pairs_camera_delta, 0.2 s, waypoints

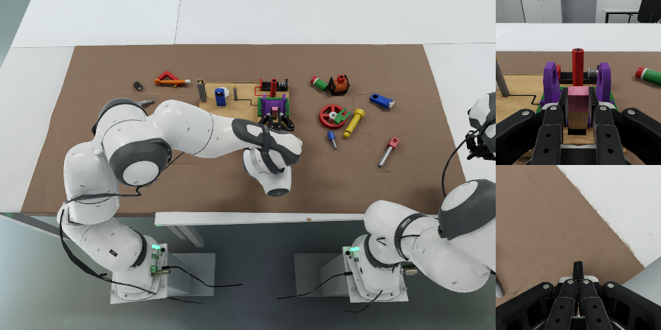R 726 -29 996, 1 42 91, 72 63 -30, 0. L 100 -197 1131, 2 -82 57, 100 1 -3, 24. Camera 1049, -2 -42 -91

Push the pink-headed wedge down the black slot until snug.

R: position x=+0 y=+0 z=+0 grip=+1 | L: position x=-1 y=+3 z=+4 rotation rx=+0.0 ry=-0.1 rz=+0.3 grip=-24
